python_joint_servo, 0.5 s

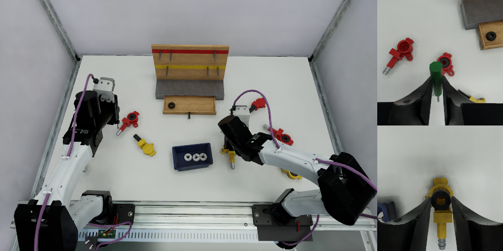R joints 43 76 39 -17 28 33, 263 -147 69, 71 0 -71, 1 -100 0, 30. L joints -2 58 39 -9 6 3, 330 279 175, 88 -13 -47, -15 -99 -1, 15. Camera -174 16 938, 50 0 -87, 1 -100 0
right.servo_j([0.747, 1.323, 0.674, -0.288, 0.489, 0.581])
right.gripper.move(0.030)
left.servo_j([-0.034, 1.009, 0.684, -0.153, 0.102, 0.058])
left.gripper.move(0.015)

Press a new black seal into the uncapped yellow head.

right.servo_j([0.743, 1.371, 0.638, -0.210, 0.488, 0.579])
right.gripper.move(0.000)
left.gripper.move(0.000)
